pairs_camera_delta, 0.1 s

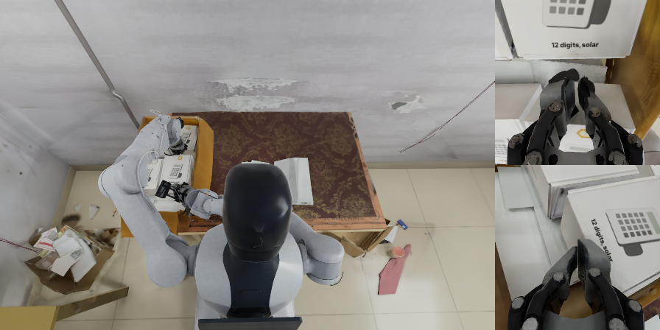R -324 107 1126, -68 -16 72, 38 -91 16, 0. L -325 -65 1225, -2 32 95, 100 4 1, 0. Camera 1267, 2 -47 -88

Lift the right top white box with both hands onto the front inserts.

R: position x=+2 y=-2 z=+8 rotation rx=-0.3 ry=+0.3 rz=+0.8 | L: position x=+3 y=+10 z=+7 rotation rx=-0.9 ry=+0.3 rz=+0.0
